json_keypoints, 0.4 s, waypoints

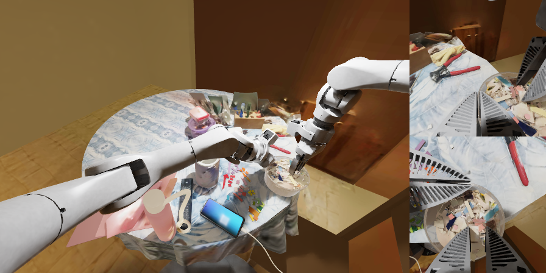R 480 -360 89, -1 -1 -100, 50 -87 0, 32. L 553 -285 85, 44 -62 -64, -82 -58 0, 4. Base. Camera 57 24 647, 75 -1 -66, -1 -100 1
{"right": {"points": [481.7, -358.8, 208.8, 467.0, -337.2, 88.8, 493.1, -382.7, 88.9]}, "left": {"points": [500.1, -210.3, 162.5, 543.5, -292.2, 85.4, 563.3, -278.3, 85.5]}, "base": [0.0, 0.0, 0.000]}

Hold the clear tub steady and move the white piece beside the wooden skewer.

{"right": {"points": [487.5, -357.5, 212.8, 472.8, -334.8, 92.9, 499.4, -381.2, 92.8]}, "left": {"points": [498.4, -211.9, 162.6, 544.3, -292.2, 85.3, 561.6, -279.7, 85.6]}}
